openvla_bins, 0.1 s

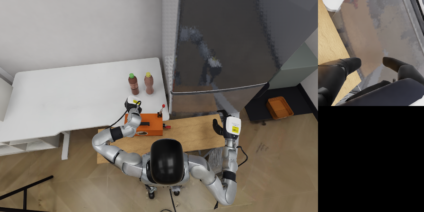R 333 59 983, -40 -43 81, 32 -89 -32, 40, tips -19 96 190, -20 149 198, -18 101 111, -37 101 107, -57 105 101. L -158 45 1036, -20 44 87, 7 -88 47, 38, tips 10 95 192, 12 149 197, 12 102 112, 31 108 109, 50 113 101. Camera 1120, -1 -46 -89

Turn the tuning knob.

128 128 128 128 128 128 113 128 128 128 128 128 128 128 128 128 128 128 128 128 128 128 127 129 130 129 126 127 114 128 128 128 128 128 128 128 128 128 128 128 128 128 128 128
